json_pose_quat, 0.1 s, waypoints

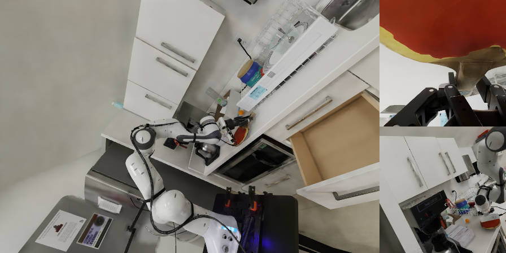R 642 -80 35, 50 -53 -69, 73 68 1, 33. Camera -12 -769 512, 50 85 -16, 31 -34 -89
{"arm": {"position": [0.642, -0.080, 0.035], "rotation": [0.364, 0.368, 0.842, -0.153], "gripper": 0.033}}

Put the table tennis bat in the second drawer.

{"arm": {"position": [0.592, -0.141, 0.080], "rotation": [0.326, 0.435, 0.824, -0.162], "gripper": 0.000}}
